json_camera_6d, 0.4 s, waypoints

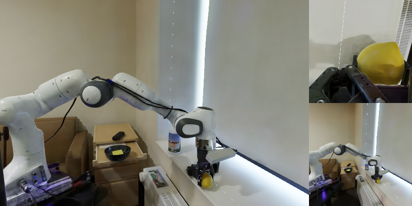R 235 364 762, 4 99 11, -92 8 -38, 62. Camera 479, 1 -99 -13
{"arm": {"position": [0.235, 0.364, 0.762], "rotation": [0.389, 0.090, -0.917, -0.921, 0.080, -0.382], "gripper": 0.062}}

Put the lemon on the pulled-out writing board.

{"arm": {"position": [0.233, 0.308, 0.755], "rotation": [0.389, 0.091, -0.917, -0.921, 0.071, -0.384], "gripper": 0.022}}
